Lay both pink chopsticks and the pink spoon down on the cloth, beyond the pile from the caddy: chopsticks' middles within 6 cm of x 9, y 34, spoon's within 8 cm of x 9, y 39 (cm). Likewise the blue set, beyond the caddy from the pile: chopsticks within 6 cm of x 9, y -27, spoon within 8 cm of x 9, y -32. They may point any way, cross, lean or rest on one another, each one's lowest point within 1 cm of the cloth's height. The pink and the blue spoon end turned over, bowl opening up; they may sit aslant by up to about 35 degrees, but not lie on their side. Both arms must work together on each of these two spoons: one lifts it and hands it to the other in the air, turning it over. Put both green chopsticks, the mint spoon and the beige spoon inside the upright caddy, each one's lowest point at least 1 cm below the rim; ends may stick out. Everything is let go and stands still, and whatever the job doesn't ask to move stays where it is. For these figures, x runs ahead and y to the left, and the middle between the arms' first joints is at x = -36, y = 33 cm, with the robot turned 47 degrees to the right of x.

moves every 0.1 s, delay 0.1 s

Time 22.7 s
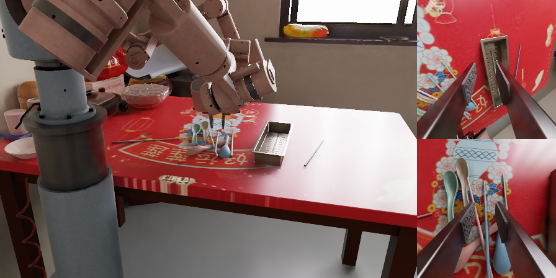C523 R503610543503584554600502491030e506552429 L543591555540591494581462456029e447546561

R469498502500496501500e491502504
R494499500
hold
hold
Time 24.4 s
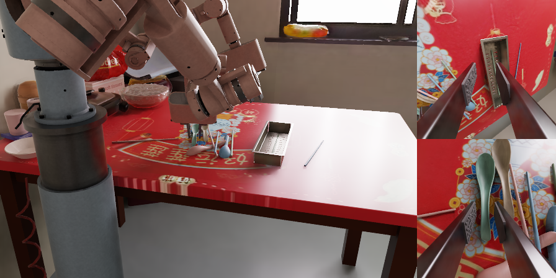C523 R490621545499584555600503497027e500555430 L543591555540591494581462456029e447546561

R500501500500500500474
R500500500500500500489e503497501
R500499501500500500489
R500500500500500499489
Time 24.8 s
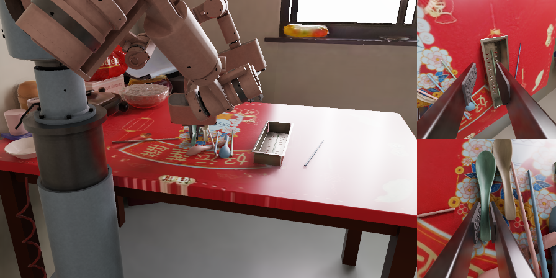C523 R489621545499584555600503497012e501555429 L543591555540591494581462456029e447546561

R500493500
R500485500
R500472500
R501462500
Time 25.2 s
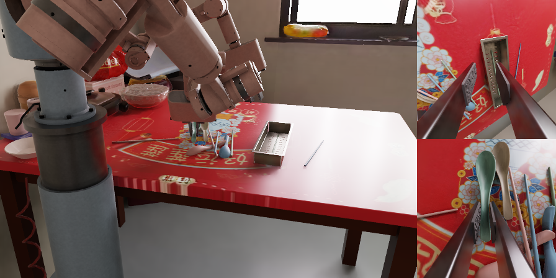C523 R489617544500584555600502497012e502554430 L543591555540591494581462456029e447546561

R501475501
R501493501
hold
hold
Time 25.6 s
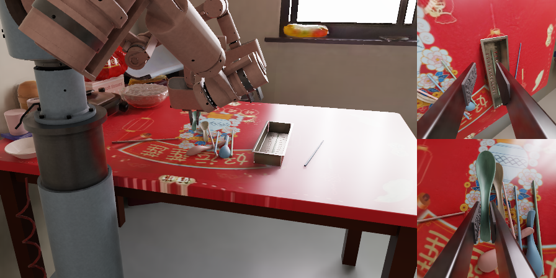C523 R490608545500583555600502497012e505551430 L543591555540591494581462456029e447546561

hold
R518502495499502500490e508500495
R563505479499507500490e527503480
R612503460499512499490e546504461
R637498444498515498490e553501450
R628490441499515497490e547497451
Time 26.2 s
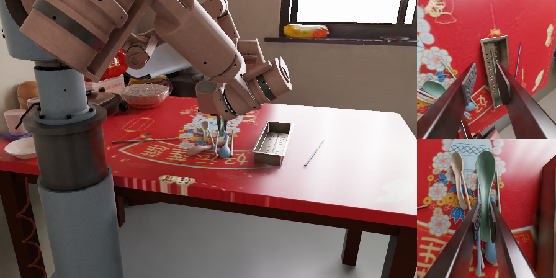C523 R521610534506584554599502486012e516552421 L543591555540591494581462456029e447546561

R587489457500510497490e531496464
R537495480500504498490e514498483
R507498496
hold
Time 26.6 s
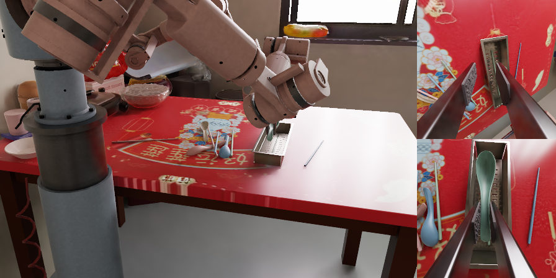C523 R551607520516584552597498474012e528551409 L543591555540591494581462456029e447546561

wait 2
R499506500
R498512501
R498514501501500501490
R498511500
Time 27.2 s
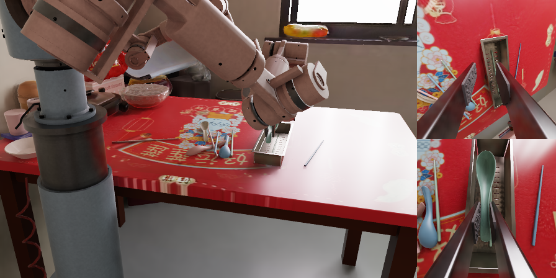C523 R550609520515584552597499474012e527552408 L543591555540591494581462456029e447546561

R499512499
R499514500
R499515500
R500514500
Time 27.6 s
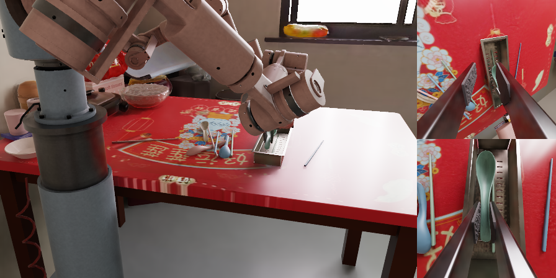C523 R550615520515584553597500474012e525555408 L543591555540591494581462456029e447546561

R500511500
R499508500
R499506500
R500503500499500500514
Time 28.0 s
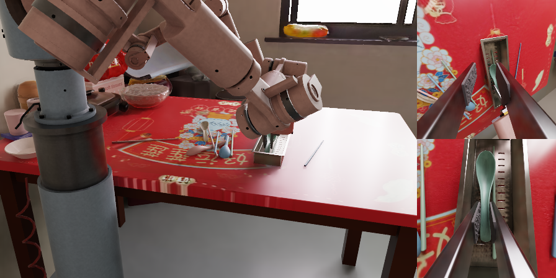C523 R550619520515584553597500474012e524556407 L543591555540591494581462456029e447546561

R500500500500500500514
R500500500500500499505
hold
hold
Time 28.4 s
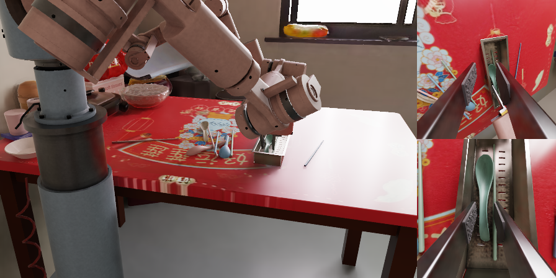C523 R550619520515584553597499474026e524556408 L543591555540591494581462456029e447546561

hold
R500492500
R500485500
R500477501500500500505
R501472500500500500505
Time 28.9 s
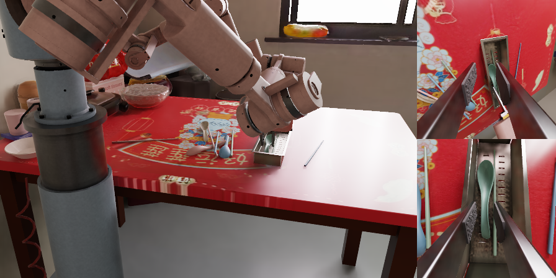C523 R549615520515584552597499474027e525555408 L543591555540591494581462456029e447546561

R501469500
R501469500
R501482501
R501495501
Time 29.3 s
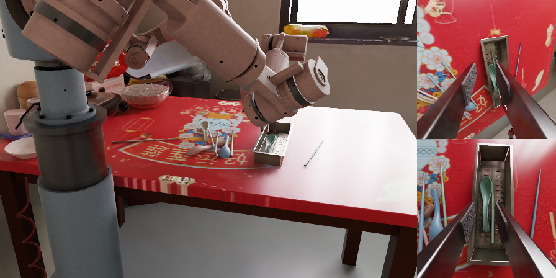C523 R549604520515584552597499475030e528551409 L543591555540591494581462456029e447546561

hold
hold
L494502498500502501500e498501503
L478509494502509504500e492507512
L453520488504517508500e484513522
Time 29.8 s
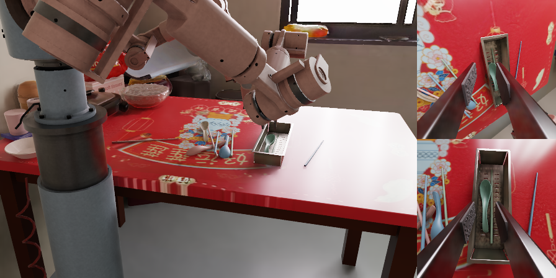C523 R550603521515584553597499474030e528550409 L541592554539592493580463453029e446547563

L426532482505525513500e476519531
L400542478506531519500e470520534
L377547480506535523500e466520535
L365544486505538525500e463519533
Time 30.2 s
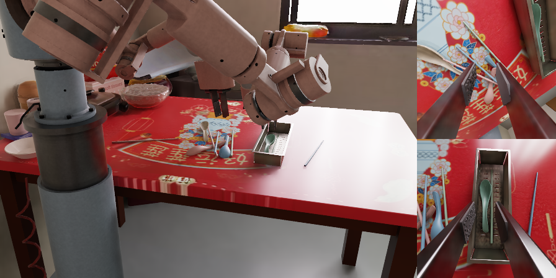C523 R550603521515584553597499474030e528550409 L506605545514598489560483422029e436554574

L368534495503535525500e466515528
L390521502502528521500e472510522
L431510505501517514500e483505513
L473504503501506505500e493502505
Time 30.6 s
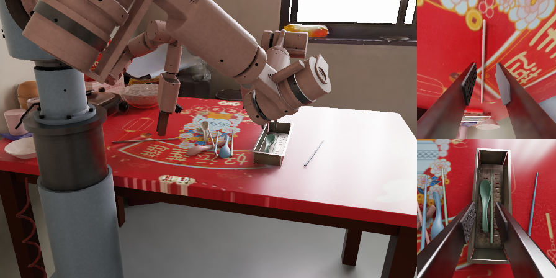C523 R550603521515584553597499474030e528550409 L458617542478597495521499402029e424560584

L494502501
L500500500
hold
hold
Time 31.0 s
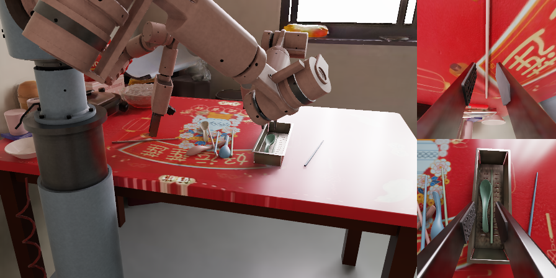C523 R550603521515584553597499474030e528550409 L453618542475597496517500402029e422560586

L501502500500500500489
L502504500500501500488
L502504500499501500495e496514487
L502503500e494518483
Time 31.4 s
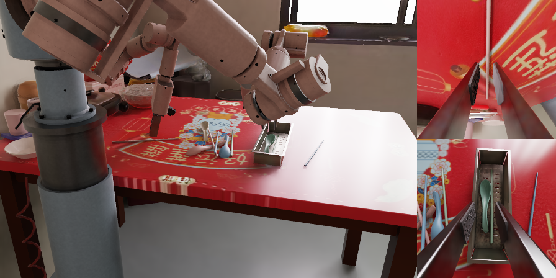C523 R550603521515584553597499474030e528550409 L454619542475597496517500401019e422561585

L501504497
L501502498
L500502500e497510489
L500502500e495513486
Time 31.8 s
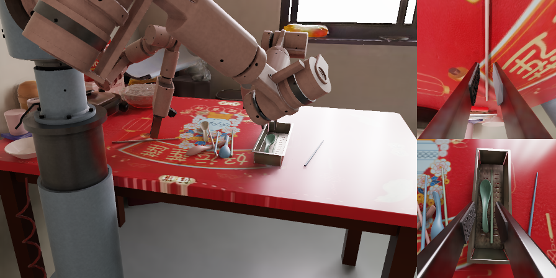C523 R550603521515584553597499474030e528550409 L454620542475597496517500401019e421565581

L500503498
L500503499
L500503500
L500502500e497508491
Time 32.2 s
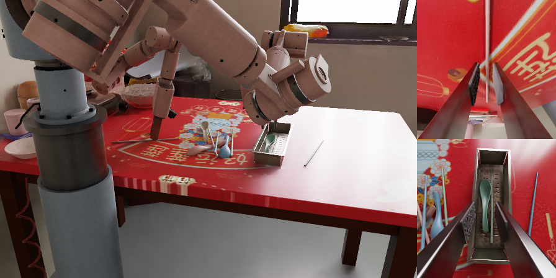C523 R550603521515584553597499474030e528550409 L454621542475597496517500401019e419568577

L500502500e497509489
L499503498
L500502499
L500502500
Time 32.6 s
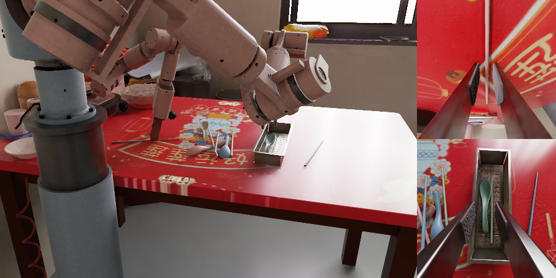C523 R550603521515584553597499474030e528550409 L454622542475597495517500401019e419570575

L500503500
L500503500
Le498505494
Le498504494
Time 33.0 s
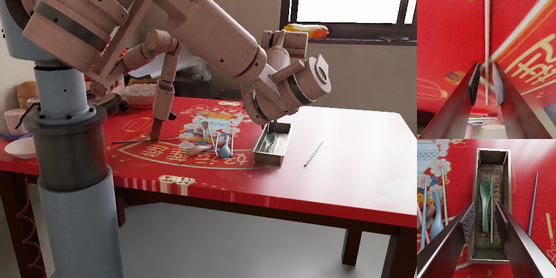C523 R550603521515584553597499474030e528550409 L454623542475597496517500401019e418571574

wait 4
L500502500
L500503500
L500502500
L500500500
hold
L500500500
L500499500
L500498500
hold
L500499500500500500481
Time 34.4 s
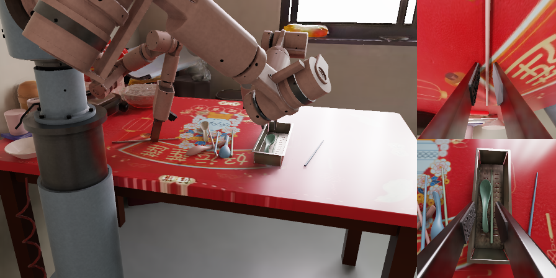C523 R550603521515584553597499474030e528550409 L454623542475597496517500401019e418572573

L500499500500500500481
hold
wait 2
L500493500
L500485500
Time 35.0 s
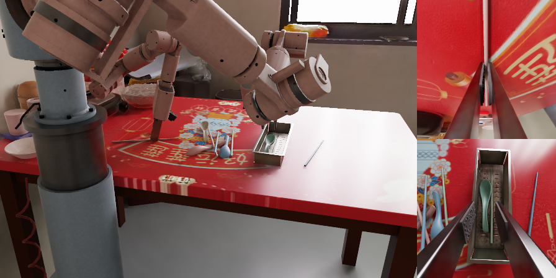C523 R550603521515584553597499474030e528550409 L454623542475597496517500401003e418571573

L500472500
L501462500
L502476499
L502493499e504494506
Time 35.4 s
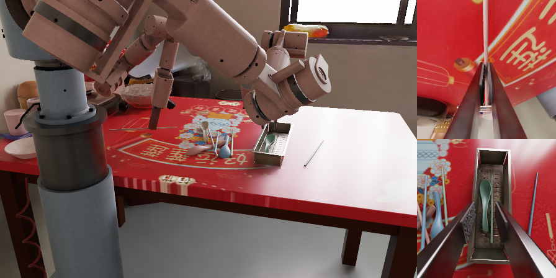C523 R550603521515584553597499474030e528550409 L454612542475597495517500401003e422569573

Le501496507
hold
hold
hold
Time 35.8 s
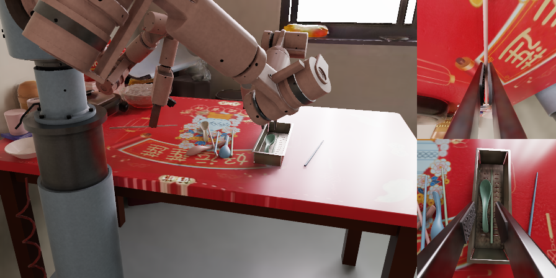C523 R550603521515584553597499474030e528550409 L454611542475597495517500401003e423567575

L500503506e497497509
L500511521501497500497e490489529
L498517538501493500497e481478550
L496518550502491500497e474470559
L495514551502490500497e474468552
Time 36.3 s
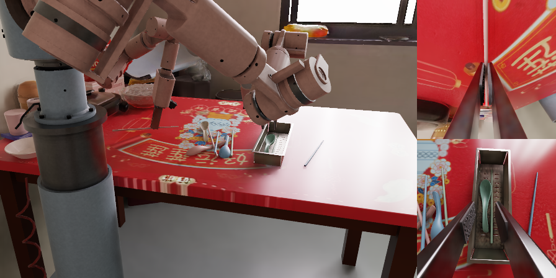C523 R550603521515584553597499474030e528550409 L454616552475597494523500403003e418562586

L495508538501492500497e480477535
L497503518501497500497e490490515
L499500504
hold
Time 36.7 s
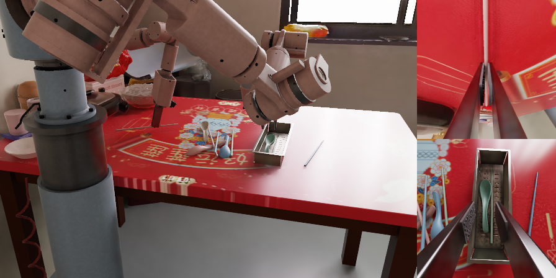C523 R550603521515584553597499474030e528550409 L452619564476597493531501405003e411554599

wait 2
L500504499
L499507499
L499507499
L500507499e495516490
